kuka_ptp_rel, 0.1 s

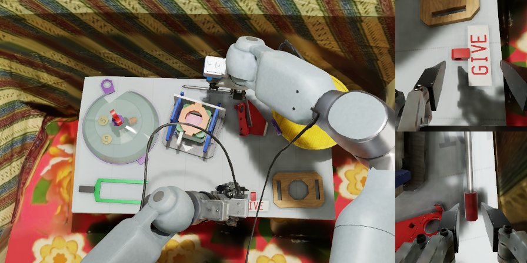R joints 20 80 -98 56 51 -33 -34, 592 -73 39, 14 2 -99, 99 -5 14, 25. L joints 68 -76 9 -104 42 27 54, 293 -115 34, 20 -60 -78, -98 -4 -21, 60. Camera 117 -5 1316, 27 2 -96, 7 -100 0

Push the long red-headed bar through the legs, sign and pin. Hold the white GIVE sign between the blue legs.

R: PTP_REL {A1 -0.31, A2 0.16, A3 -0.06, A4 -0.44, A5 0.00, A6 0.20, A7 0.02}
R: GRIP(26.0)
L: PTP_REL {A1 -0.11, A2 -0.20, A3 0.05, A4 0.48, A5 0.00, A6 -0.20, A7 -0.20}
L: GRIP(59.8)
